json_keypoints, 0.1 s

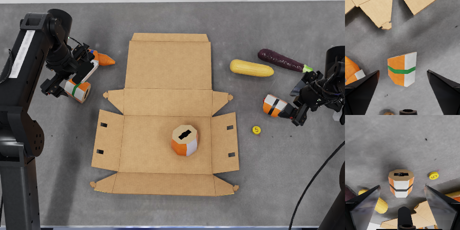R 422 -310 67, 21 36 -91, -84 54 2, 74. L 480 275 75, 5 -5 -100, -83 56 -6, 81. Camera -15 -15 848, 46 2 -89, 2 -100 -1
{"right": {"points": [397.6, -354.2, 176.2, 461.9, -335.6, 66.1, 382.7, -285.3, 68.3]}, "left": {"points": [474.2, 280.9, 194.9, 437.9, 303.8, 72.0, 521.7, 247.0, 78.4]}}

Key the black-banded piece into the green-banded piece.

{"right": {"points": [403.9, -345.9, 159.3, 469.3, -327.5, 49.9, 390.4, -277.6, 51.0]}, "left": {"points": [478.0, 277.6, 174.3, 439.7, 304.4, 52.9, 522.4, 247.3, 55.8]}}
